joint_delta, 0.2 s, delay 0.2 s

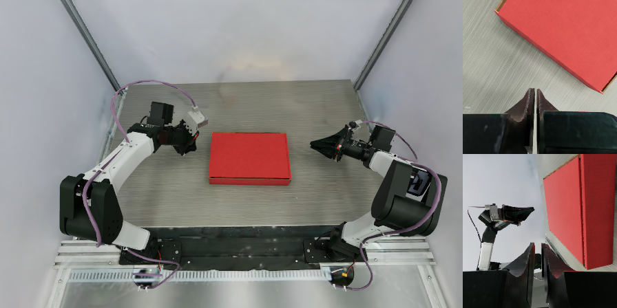R joints -25 90 43 0 -73 45, 328 -264 150, 57 79 -21, -14 -16 -98, 6. L joints -13 86 63 -32 28 34, 342 165 125, 38 -57 -73, -82 -57 1, 2. Camera -112 24 853, 50 1 -87, -1 -100 -2

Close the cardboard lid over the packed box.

R500476527444501498553 L525488551430517523558
